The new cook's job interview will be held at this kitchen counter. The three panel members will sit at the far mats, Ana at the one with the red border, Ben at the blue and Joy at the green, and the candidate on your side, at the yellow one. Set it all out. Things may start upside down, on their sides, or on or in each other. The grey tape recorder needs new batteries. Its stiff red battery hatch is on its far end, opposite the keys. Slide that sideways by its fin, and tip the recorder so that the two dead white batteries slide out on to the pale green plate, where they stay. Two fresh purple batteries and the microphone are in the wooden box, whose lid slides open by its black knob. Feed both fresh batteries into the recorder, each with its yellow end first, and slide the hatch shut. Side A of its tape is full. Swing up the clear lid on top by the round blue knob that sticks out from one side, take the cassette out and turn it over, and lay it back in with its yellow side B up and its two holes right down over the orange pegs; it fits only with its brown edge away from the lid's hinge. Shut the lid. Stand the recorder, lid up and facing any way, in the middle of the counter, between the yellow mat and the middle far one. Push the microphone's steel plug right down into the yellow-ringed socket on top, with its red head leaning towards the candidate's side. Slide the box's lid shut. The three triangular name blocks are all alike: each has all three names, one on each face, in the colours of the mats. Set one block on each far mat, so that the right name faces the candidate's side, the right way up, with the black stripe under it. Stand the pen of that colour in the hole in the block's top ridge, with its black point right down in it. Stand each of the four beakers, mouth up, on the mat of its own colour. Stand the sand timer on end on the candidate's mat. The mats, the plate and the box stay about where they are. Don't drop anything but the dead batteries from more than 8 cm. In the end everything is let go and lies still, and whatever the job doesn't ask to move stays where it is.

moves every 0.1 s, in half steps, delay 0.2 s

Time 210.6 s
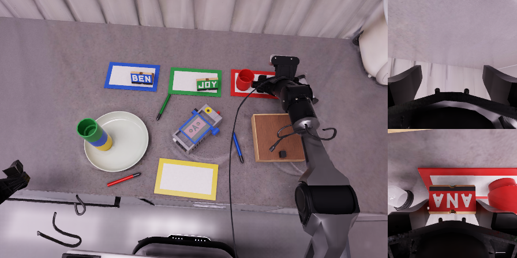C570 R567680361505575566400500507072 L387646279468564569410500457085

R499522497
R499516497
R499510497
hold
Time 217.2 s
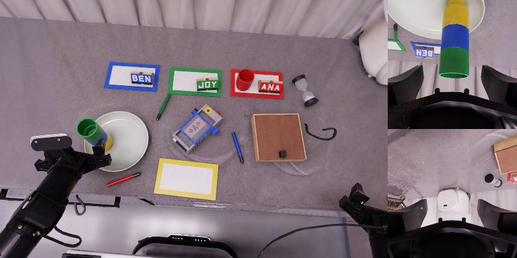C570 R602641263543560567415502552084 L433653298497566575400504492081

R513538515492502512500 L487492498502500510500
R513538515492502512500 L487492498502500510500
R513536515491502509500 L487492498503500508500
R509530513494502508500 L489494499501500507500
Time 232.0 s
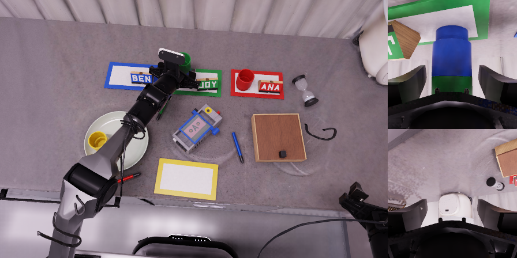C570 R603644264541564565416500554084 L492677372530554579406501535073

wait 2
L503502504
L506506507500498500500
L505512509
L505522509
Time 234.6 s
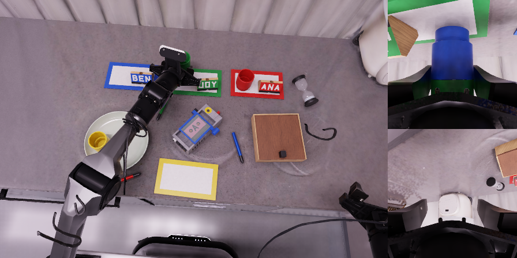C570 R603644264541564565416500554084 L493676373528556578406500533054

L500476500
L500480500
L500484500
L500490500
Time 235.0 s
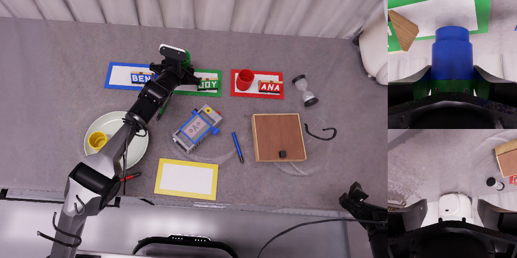C570 R603644264541564565416500554084 L493675374528555579406500534054

L499494502
L500496500
L499496502
hold
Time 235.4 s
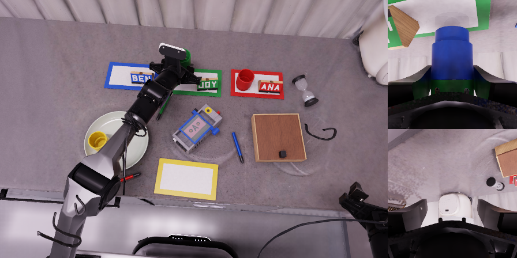C570 R603644264541564565416500554084 L493673373529554579406501534054

hold
hold
hold
hold
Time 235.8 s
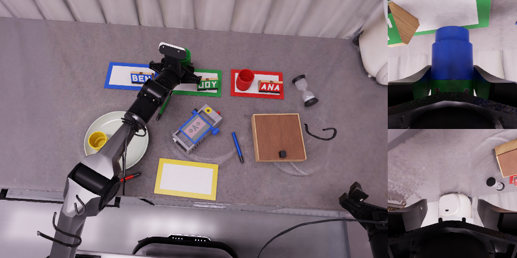C570 R603644264541564565416500554084 L493673374529553579406501534054

L482496500500494500490
L463488503499490502490
L432466503502482501490
L409448505504476502490
L397450507505476503490
L400460506505478504490
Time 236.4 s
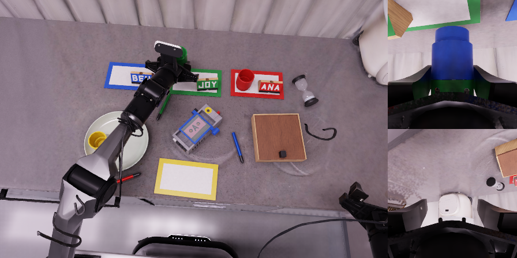C570 R603644264541564565416500554084 L488669373525553581404500529054

L405472504502480505490
L437490503502486505490
L436500500500486504490
L428506499500484504490
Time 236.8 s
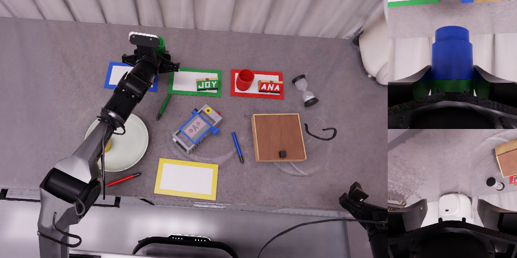C570 R603644264541564565416500554084 L472659375514550585401499517054

L416506500500482504490
L432504503501486503490
L428508503501486503490
L422514501500486504490
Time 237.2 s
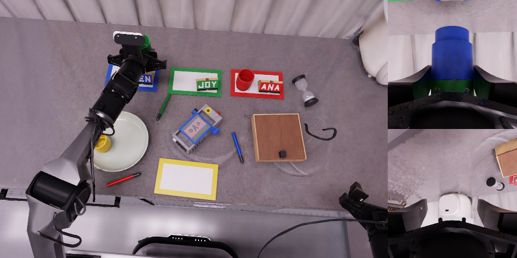C570 R603644264541564565416500554084 L461657375506550586400499508054

L414520499500482504490
L434520500498486504490
L432534499497484501490
L428548497496482500490
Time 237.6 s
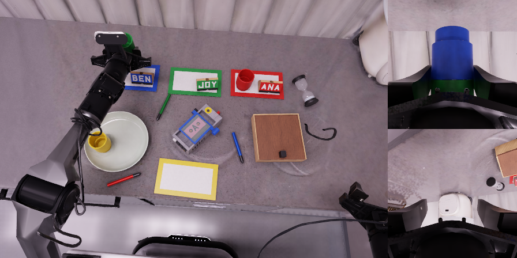C570 R603644264541564565416500554084 L449656375499549587400499499054

L422560496494480499490
L444550498495486502490
L461562497493488501490
L473570496491490500490
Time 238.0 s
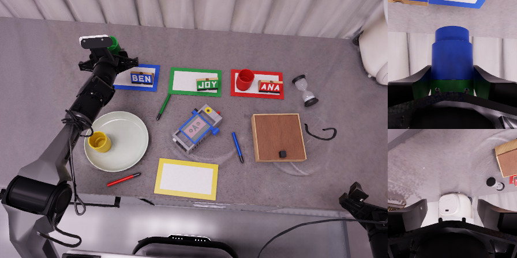C570 R603644264541564565416500554084 L438660374492549587401502490054

L483576494489490499490
L486580496488494501490
L486580496488496506490
L488574497489496508490
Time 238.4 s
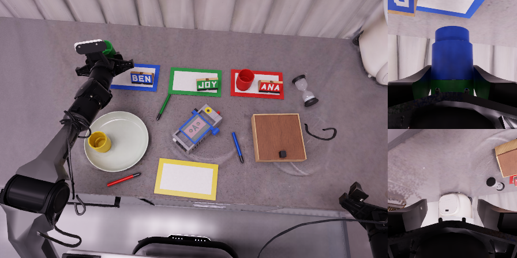C570 R603644264541564565416500554084 L435665374489549586401505485054

L486568496489496508490
L485562495489496508490
L483562494489496508490
L483556494489496510490
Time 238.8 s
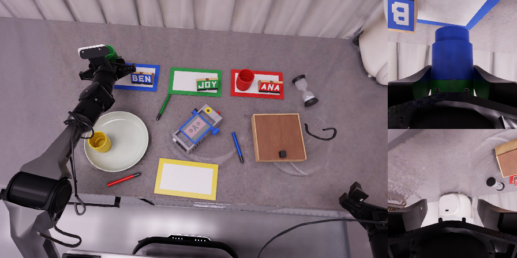C570 R603644264541564565416500554084 L435670374490550586401506485054

L483556494489494508490
L483554494489494508490
L481556493489494508490
L481556493489494510490
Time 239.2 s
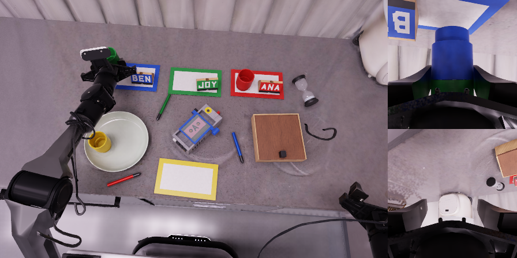C570 R603644264541564565416500554084 L435672374490551586401505486054

L481554493489494510490
L481550493489494510490
L479546492489494508490
L479542492491494509490
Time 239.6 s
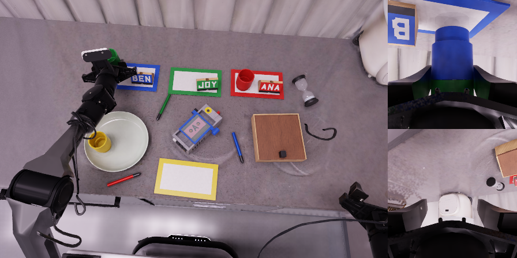C570 R603644264541564565416500554084 L436674374490551585401505486054

L479542492491494509490
L479542492491494509490
L481536493492494507490
L483524494493494506490
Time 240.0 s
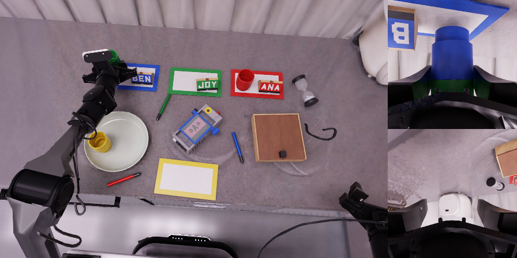C570 R603644264541564565416500554084 L435675374490552585401504486054

L486512496496494505490
L491510496496496503490
L491508496
L495508497
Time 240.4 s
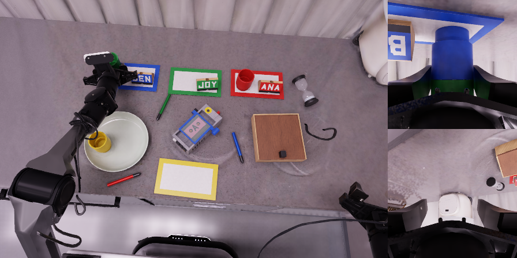C570 R603644264541564565416500554084 L435678373489553584401502486054

L495508497
L495508497
L496506498
L496506498
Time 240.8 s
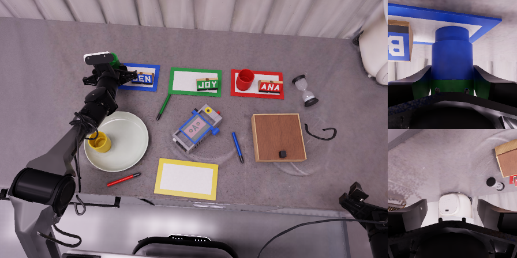C570 R603644264541564565416500554084 L434678373488553584401501485054

L496506498
L496506498
L498506499
L496506498
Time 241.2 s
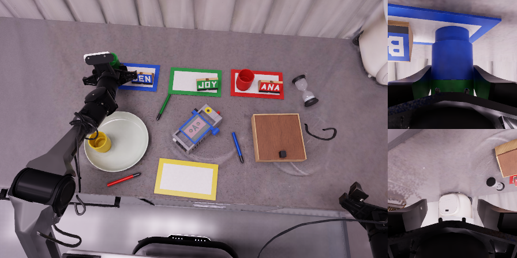C570 R603644264541564565416500554084 L434678373488553584401501485054

L498506499
L498506499
L498504499
L498504499
L498504499
L498504499
L498504499
L498504499
L498504499
L498504499
hold
L498504499500500500527
L498502499500500500527
L500502500500500500522
L514478507504504500500
L520466509508506497500
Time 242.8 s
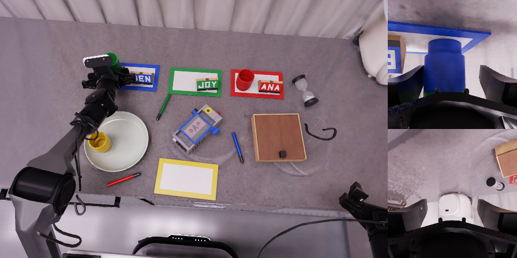C570 R603644264541564565416500554084 L431682372484556581402499481077

L520466509510506498500
L519470507507506499500
L514466502502504501500
L508466497494502504500
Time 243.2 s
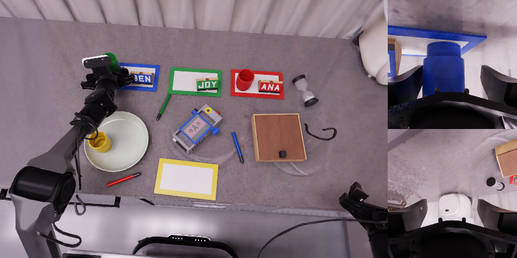C570 R603644264541564565416500554084 L431682372484556581402500481079

L504466495489500504500
L502470492488498503500
L505470494489502499500
L507470494491504496500
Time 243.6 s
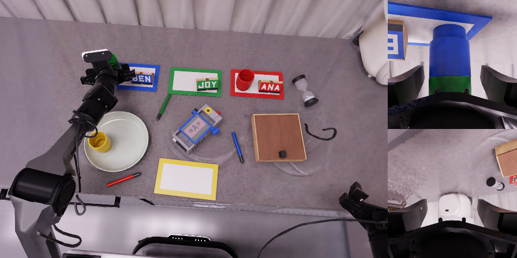C570 R603644264541564565416500554084 L432677372484558580402498482079

L505466503494504495500
L501464507499504493500
L498474508503502495500
L499488506
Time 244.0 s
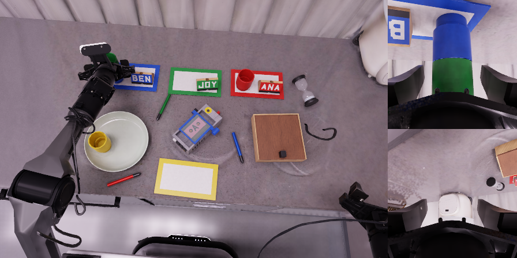C570 R603644264541564565416500554084 L434673372485562577402498482079

L497494505
L497494505
L499494506
L499494506
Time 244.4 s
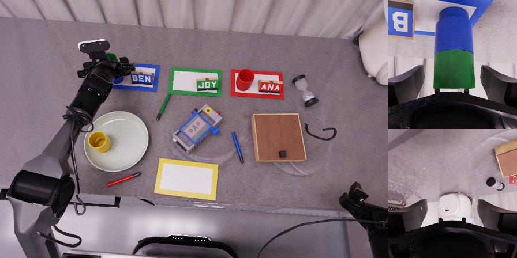C570 R603644264541564565416500554084 L434670372487563577401500483079

L499494506
L502494505
L503494504
L503496504
L502498501
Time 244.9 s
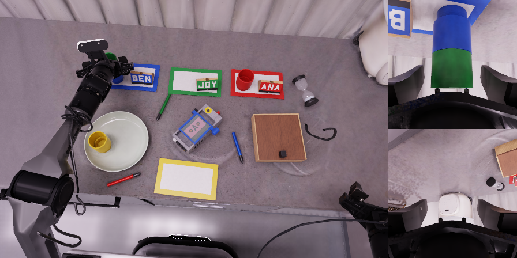C570 R603644264541564565416500554084 L433670372487562577402500483079

hold
hold
hold
hold
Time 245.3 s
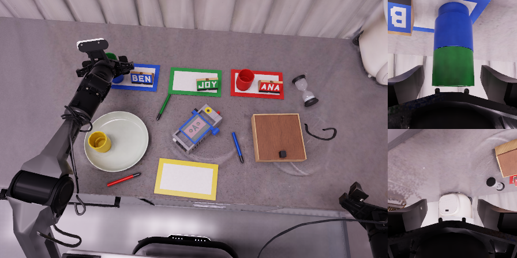C570 R603644264541564565416500554084 L434669373487562578401501483079

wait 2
L500502500500500500460
L500502500499500502460
L500502500499500502460
L500502500500500500460
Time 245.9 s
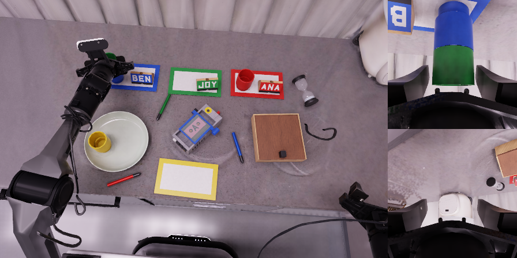C570 R603644264541564565416500554084 L434669373488561578401501483059

L498502499500500500460
L498504499499500502460
L499492497497500501490
L498482495495500502490
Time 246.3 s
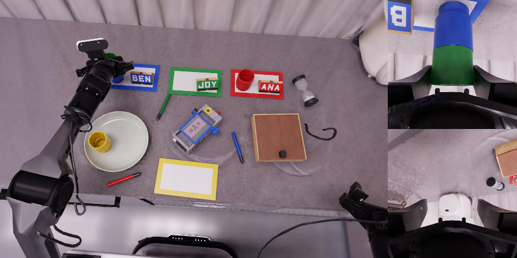C570 R603644264541564565416500554084 L434669373488561578401501483054

L496466494
L497454496
L500450500501500498490
L501452503505500498490
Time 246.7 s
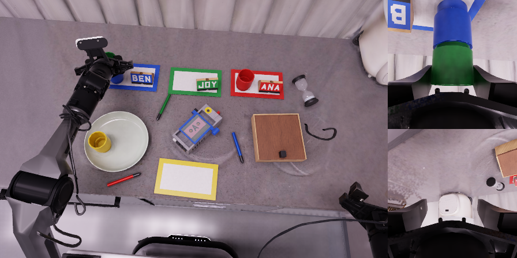C570 R603644264541564565416500554084 L433667372487563577401500484054

L501464503
L501476503
L500484500
L500486500
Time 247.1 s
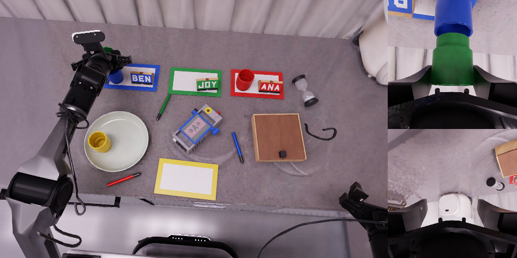C570 R603644264541564565416500554084 L434662373488562577401500484054

L500486500
L500486500
L500488500
L500490500
L500496500
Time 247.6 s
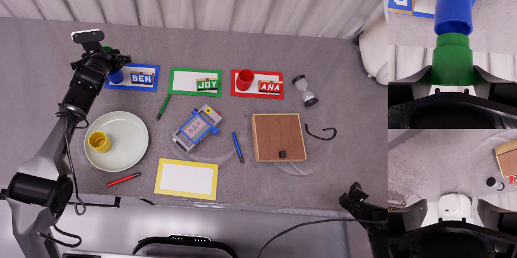C570 R603644264541564565416500554084 L434661373487562578401500484054

hold
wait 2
L518494500497504501490
L535486497499510502490
L561482498499516502490
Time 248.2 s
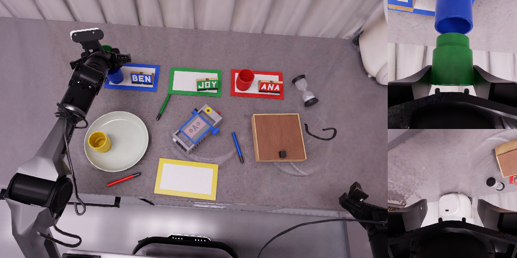C570 R603644264541564565416500554084 L434660373488562578401501484054

L585486498499520502490
L595486501502522501490
L598500500502524501490
L598514500500524500490
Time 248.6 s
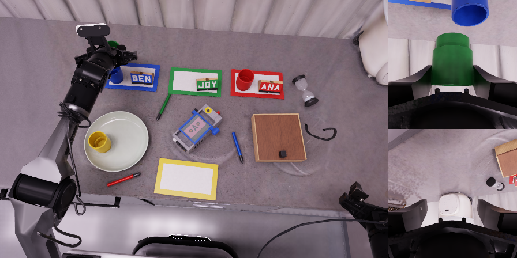C570 R603644264541564565416500554084 L442655373493561579400500491054

L599520501500524500490
L581516503501520498490
L581520501501520498490
L586520501501520498490
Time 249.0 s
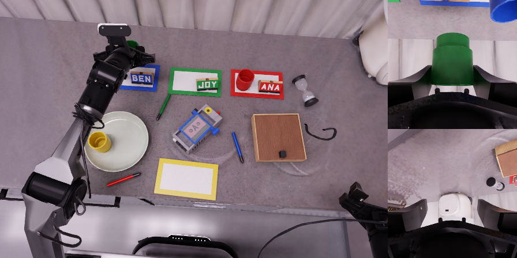C570 R603644264541564565416500554084 L456655372503560580400500504054

L598522500504522497490
L582520499504520497490
L580526498502520496490
L581530501504520497490
